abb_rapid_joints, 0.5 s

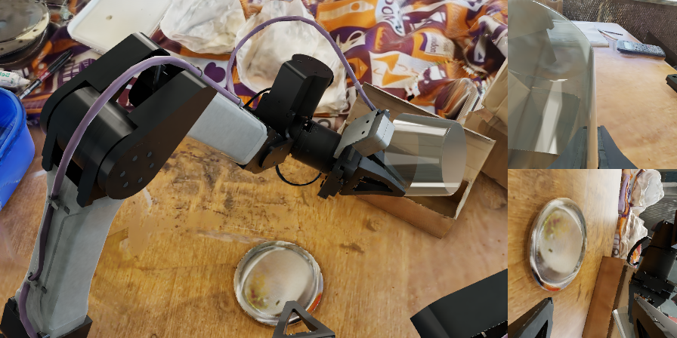R joints 120 90 32 -62 61 34, 65 -52 89, 88 23 -42, 40 11 91, 54. L joints -38 123 63 28 67 22, 265 -172 104, -31 -93 -20, -95 29 14, 6. Camera -136 -28 760, 53 6 -85, 11 -99 0
T_ROB_R: MoveAbsJ [120.5,90.5,31.7,-62.0,60.8,34.2], vmax, fine, tool0;
T_ROB_R: g_MoveTo 54.3;
T_ROB_L: MoveAbsJ [-37.9,123.1,62.9,28.4,67.4,21.5], vmax, fine, tool0;
T_ROB_L: g_MoveTo 6.3;

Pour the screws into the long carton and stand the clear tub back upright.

T_ROB_R: g_MoveTo 55.5;
T_ROB_L: MoveAbsJ [-40.4,109.1,75.7,-28.6,50.5,53.4], vmax, fine, tool0;
T_ROB_L: g_MoveTo 0.0;
